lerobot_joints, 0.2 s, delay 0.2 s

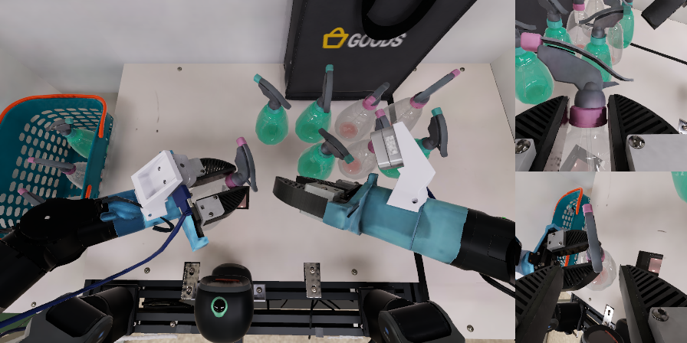R joints 11 55 -44 57 54 -12, 215 -74 254, 38 77 -51, 22 -61 -76, 50. L joints -27 69 -33 -88 36 102, 236 19 188, 36 -82 -44, -89 -45 10, 31. Camera 140 -26 583, 28 1 -96, 1 -100 -1
{"right_j1.pos": 10.6, "right_j2.pos": 55.0, "right_j3.pos": -43.7, "right_j4.pos": 56.9, "right_j5.pos": 53.9, "right_j6.pos": -12.2, "right_grip.pos": 53, "left_j1.pos": -26.5, "left_j2.pos": 69.2, "left_j3.pos": -33.0, "left_j4.pos": -88.0, "left_j5.pos": 35.7, "left_j6.pos": 102.3, "left_grip.pos": 33}

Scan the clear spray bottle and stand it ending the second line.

{"right_j1.pos": 10.6, "right_j2.pos": 54.9, "right_j3.pos": -43.8, "right_j4.pos": 57.1, "right_j5.pos": 54.5, "right_j6.pos": -12.3, "right_grip.pos": 54, "left_j1.pos": -26.5, "left_j2.pos": 68.4, "left_j3.pos": -32.7, "left_j4.pos": -89.1, "left_j5.pos": 36.2, "left_j6.pos": 102.9, "left_grip.pos": 0}
